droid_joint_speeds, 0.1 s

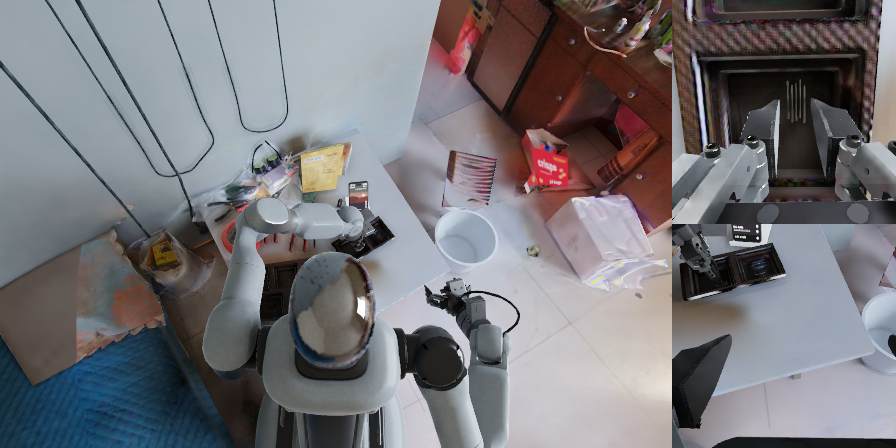R joints -120 71 71 135 24 -29 -34, 293 -333 251, 77 23 -59, 28 -96 -1, 98. L joints -18 -92 99 -61 -106 37 -7, 514 -86 27, 12 -17 -98, -82 -57 -1, 23. Camera -170 -4 1485, 47 0 -88, 3 -100 1

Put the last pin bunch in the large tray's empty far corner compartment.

[0.00, 0.00, 0.00, 0.00, 0.00, 0.00, 0.00, 0.00, 0.08, 0.00, -0.03, 0.07, 0.09, 0.01, 0.02, 0.75]
